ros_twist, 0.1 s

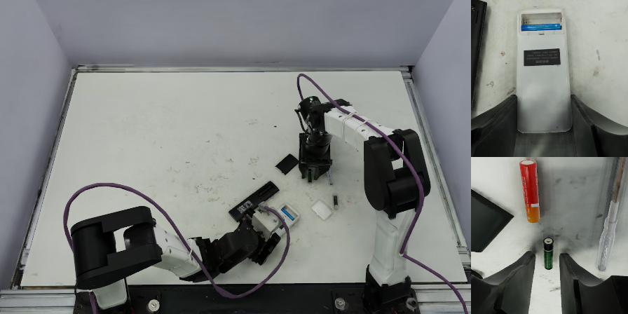R 350 -188 16, 6 0 -100, -10 -99 -1, 24. L 170 -53 19, 58 -67 -47, -75 -66 0, 54. Camera -153 26 947, 51 0 -86, -1 -100 0

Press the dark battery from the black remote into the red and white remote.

right_twist: {linear: {x: 0.000, y: 0.000, z: 0.000}, angular: {x: 0.02, y: 0.04, z: -0.07}}
right_gripper: {position: 0.000}
left_twist: {linear: {x: 0.004, y: 0.001, z: 0.000}, angular: {x: 0.00, y: 0.00, z: 0.00}}
left_gripper: {position: 0.020}
